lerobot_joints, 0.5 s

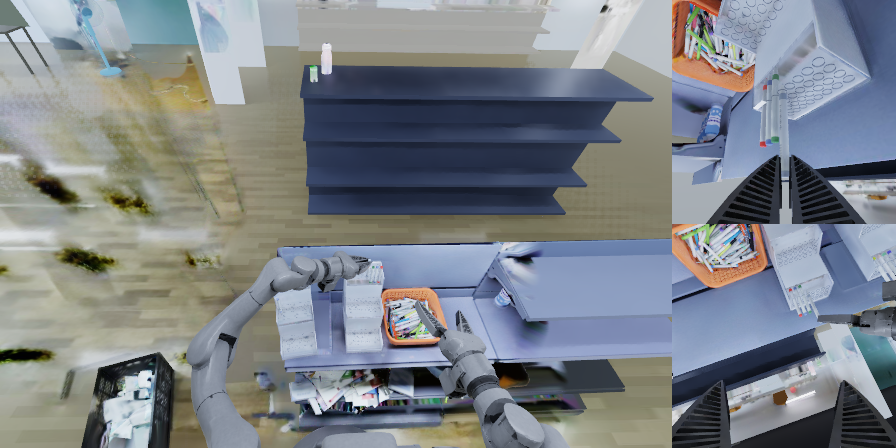R joints -112 -56 125 -166 -3 21 66, 347 -260 547, 93 3 -36, 10 94 32, 119. L joints -17 37 49 -106 99 -61 -6, 629 -111 399, 49 -70 -51, 82 57 1, 9. Camera -58 57 1309, 70 -5 -71, -5 -100 2
{"right_j1.pos": -111.7, "right_j2.pos": -55.6, "right_j3.pos": 125.3, "right_j4.pos": -166.4, "right_j5.pos": -3.0, "right_j6.pos": 21.5, "right_j7.pos": 65.5, "right_grip.pos": 99, "left_j1.pos": -17.5, "left_j2.pos": 36.8, "left_j3.pos": 49.1, "left_j4.pos": -105.7, "left_j5.pos": 99.1, "left_j6.pos": -60.9, "left_j7.pos": -6.5, "left_grip.pos": 7}

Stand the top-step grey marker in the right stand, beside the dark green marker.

{"right_j1.pos": -111.7, "right_j2.pos": -55.6, "right_j3.pos": 125.3, "right_j4.pos": -166.4, "right_j5.pos": -3.0, "right_j6.pos": 21.5, "right_j7.pos": 65.5, "right_grip.pos": 99, "left_j1.pos": -13.6, "left_j2.pos": 38.4, "left_j3.pos": 51.1, "left_j4.pos": -107.4, "left_j5.pos": 103.0, "left_j6.pos": -57.1, "left_j7.pos": -4.6, "left_grip.pos": 3}
